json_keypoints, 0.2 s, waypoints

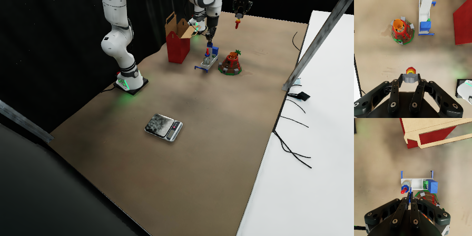R 390 -65 225, 0 0 -100, -1 100 0, 6. L 469 267 299, 0 0 -100, -100 -1 0, 49. Camera 811 -1087 771, -37 48 -80, 84 54 -6
{"right": {"points": [390.4, -64.6, 344.8, 390.4, -78.0, 224.8, 390.0, -52.0, 224.7]}, "left": {"points": [469.5, 266.9, 418.7, 434.9, 266.8, 298.7, 503.8, 267.5, 298.6]}}

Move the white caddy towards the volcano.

{"right": {"points": [390.0, -64.5, 345.4, 390.2, -75.0, 225.5, 390.0, -55.1, 225.4]}, "left": {"points": [469.4, 266.8, 418.7, 455.1, 267.0, 298.7, 483.5, 267.3, 298.7]}}
